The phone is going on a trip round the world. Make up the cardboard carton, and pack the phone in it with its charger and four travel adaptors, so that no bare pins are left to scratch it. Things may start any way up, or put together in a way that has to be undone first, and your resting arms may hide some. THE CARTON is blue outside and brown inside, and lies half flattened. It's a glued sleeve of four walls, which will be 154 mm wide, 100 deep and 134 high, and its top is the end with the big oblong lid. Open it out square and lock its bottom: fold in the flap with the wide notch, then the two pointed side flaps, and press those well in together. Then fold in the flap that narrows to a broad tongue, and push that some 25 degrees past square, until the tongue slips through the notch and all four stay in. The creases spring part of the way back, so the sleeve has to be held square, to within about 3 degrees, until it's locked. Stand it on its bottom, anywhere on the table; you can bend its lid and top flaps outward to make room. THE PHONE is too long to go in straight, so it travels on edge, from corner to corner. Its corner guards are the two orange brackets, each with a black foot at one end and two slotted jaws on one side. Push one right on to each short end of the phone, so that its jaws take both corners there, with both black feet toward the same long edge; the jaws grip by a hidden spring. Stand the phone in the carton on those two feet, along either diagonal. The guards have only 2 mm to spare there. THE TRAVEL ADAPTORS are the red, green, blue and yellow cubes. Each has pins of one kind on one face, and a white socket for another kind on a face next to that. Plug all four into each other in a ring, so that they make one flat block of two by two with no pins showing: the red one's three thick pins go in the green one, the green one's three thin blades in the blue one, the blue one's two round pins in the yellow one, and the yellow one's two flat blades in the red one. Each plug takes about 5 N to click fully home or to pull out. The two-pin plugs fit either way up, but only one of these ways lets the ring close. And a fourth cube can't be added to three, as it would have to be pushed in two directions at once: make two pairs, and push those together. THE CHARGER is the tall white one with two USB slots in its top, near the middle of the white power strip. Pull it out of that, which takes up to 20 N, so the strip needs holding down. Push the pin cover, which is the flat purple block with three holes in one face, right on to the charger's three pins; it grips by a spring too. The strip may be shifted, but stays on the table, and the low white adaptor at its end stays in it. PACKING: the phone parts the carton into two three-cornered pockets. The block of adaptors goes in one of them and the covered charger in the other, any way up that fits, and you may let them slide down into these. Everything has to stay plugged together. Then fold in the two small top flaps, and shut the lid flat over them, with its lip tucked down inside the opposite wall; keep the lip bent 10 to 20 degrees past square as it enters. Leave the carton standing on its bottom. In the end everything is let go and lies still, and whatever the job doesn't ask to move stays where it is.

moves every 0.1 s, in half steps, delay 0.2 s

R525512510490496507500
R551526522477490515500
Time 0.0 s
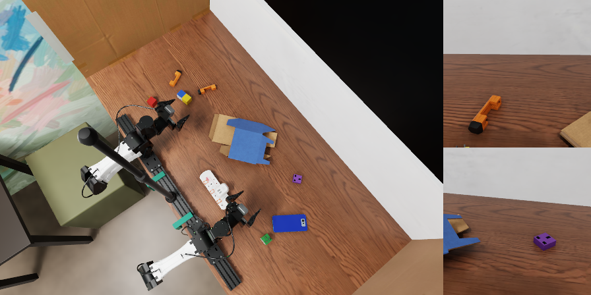C572 R537791288575509566567492426095 L461789393573508568567508427094

R546534521474490518500
R546518528474484516500
R556490536476480505500
R554480532482482501500
R557492531479482502490
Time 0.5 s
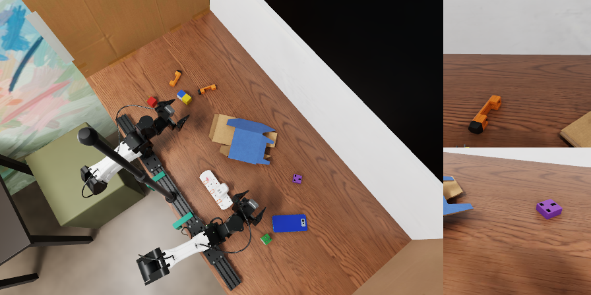C572 R545801291569531566571493430095 L461789393573508568567508427094

R564492534478480504490
R559484531480484500495
R558496529478482504493
R565498537474478506493
R558494532480482503500
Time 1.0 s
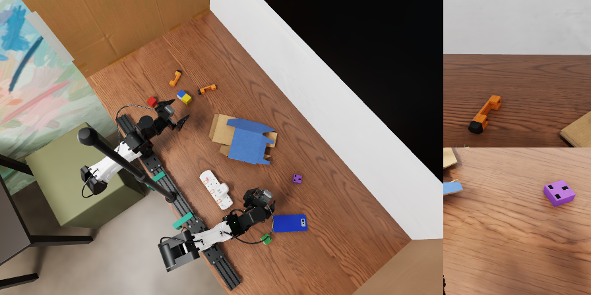C572 R555806297557551565578491438084 L461789393573508568567508427094

R563494533479482502494
R567500534475480507494
R562496530480484503500
R568498532480482500493
R571504534474482506493
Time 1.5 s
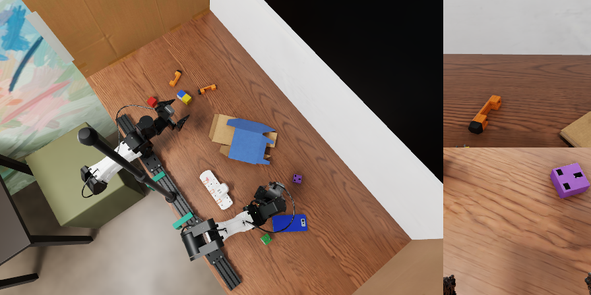C572 R566811302542569559585493448074 L461789393573508568567508427094

R564502531479484502500
R567504534477482501500
R571508534473480507500
R567504534479484502500
R567508534479484502500
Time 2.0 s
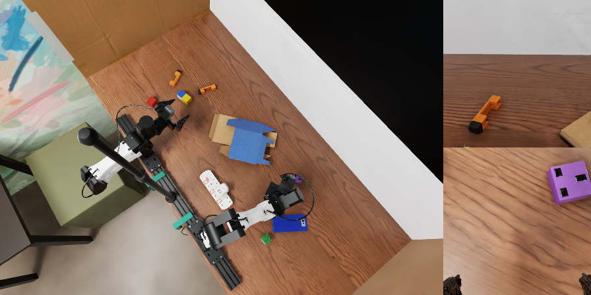C572 R576815306528582549590496457067 L461789393573508568567508427094

R562508530476482505500
R567510534478482504500
R558512529482484501500
R548508525484486501500
R544506525487488501500
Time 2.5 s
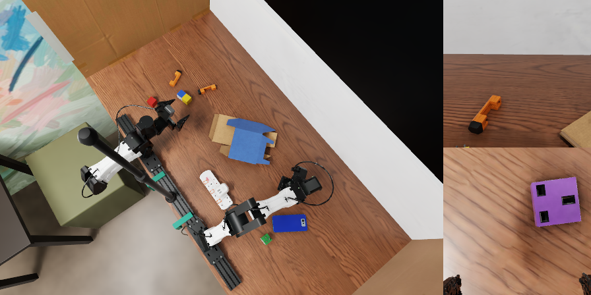C572 R587819311514592537594499466067 L461789393573508568567508427094

R539504521488490499500
R533506519491490499500
R527504517491490499500
R524506518493492500500
R520504517495492496500
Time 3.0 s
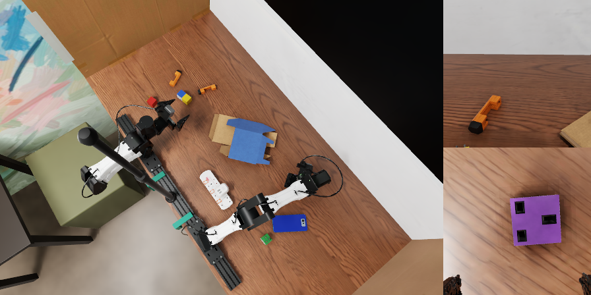C572 R593821313508595529595501470067 L461789393573508568567508427094

R518506516494492498500
R518506516493492500500
R518506516497494498500
R513506512498494496500
R506502509
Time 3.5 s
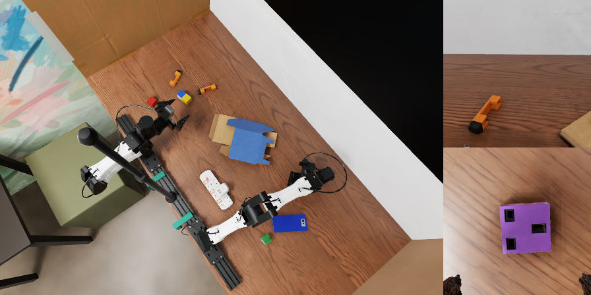C572 R596822315506597525596502472067 L461789393573508568567508427094

R506500509
R506502509
R506502509
R504502508
R501502506
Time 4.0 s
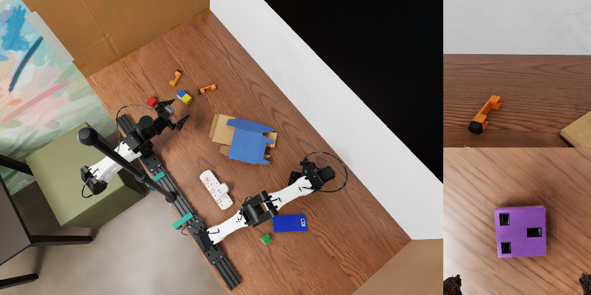C572 R597822315506597525596501474067 L461789393573508568567508427094

hold
hold
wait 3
R503526507 L503508490486492505500
R505550514 L502516480474484508500
R505562516 L498508479466472510500
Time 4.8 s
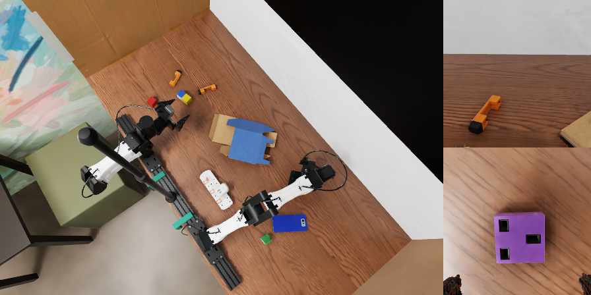C572 R597822316506597525597500475067 L461790392573510567567508426094

R498564513 L483486493468458504500
R493554507 L477482501467450501500
R492546501499504504500 L478484504467446498500
R491532499499504504500 L483482500466446495488
R491524496498504506500 L490482497466448493488
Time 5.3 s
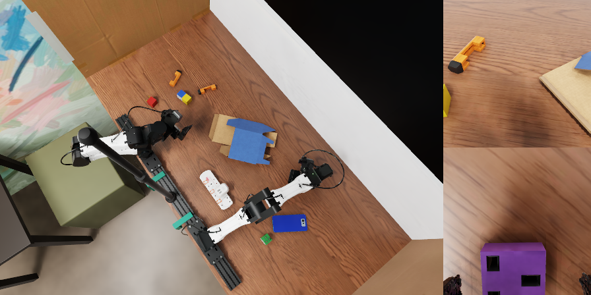C572 R599831320508596525597498477067 L463799383564540566571503430094

R491518496499504504500 L496482492464450489485
R492516497 L502484487463452486490
R492514497 L509486481462456487486
R492514497 L514490478462458487490
R492510497 L516496475460460491485
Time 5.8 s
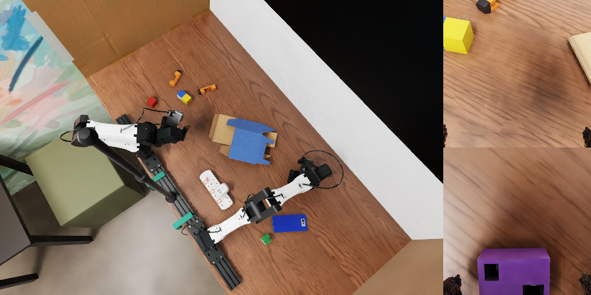C572 R599833320507597525597499477067 L460802380539563567587499451071

R496504499 L515502469459462492489
L516504467457464494486
L516506465456464495490
R500498500500500500460 L517508463455466497486
R500498500500500500460 L516510465456464500490
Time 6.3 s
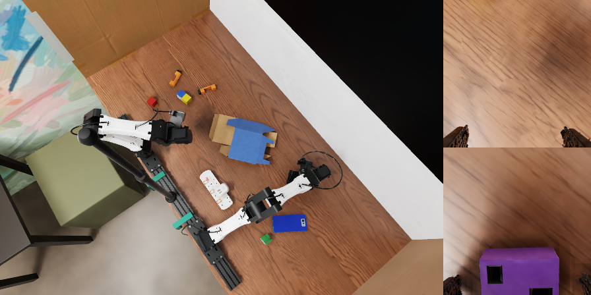C572 R598835319506597525597500475067 L460805375521579558596496471050

R500498500500500500460 L514512463454466502486
R500498500500500500463 L515510462454466502490
R500498500500500500463 L515510462453468503485
R500498500500500500463 L515510462455468504489
R501470498 L514512461454470506487
